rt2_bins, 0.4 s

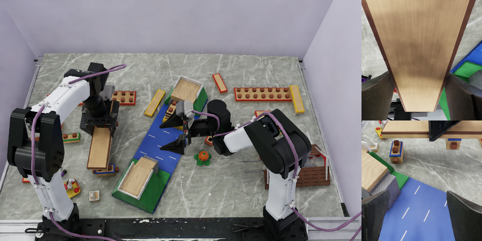R 279 32 114, -3 100 -8, 100 3 0, 78. L 311 234 85, 5 -5 -100, -4 -100 5, 64. Camera -189 9 974, 52 -4 -85, -2 -100 3

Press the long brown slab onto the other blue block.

0 128 128 128 128 128 128 26 121 127 115 129 133 132 187
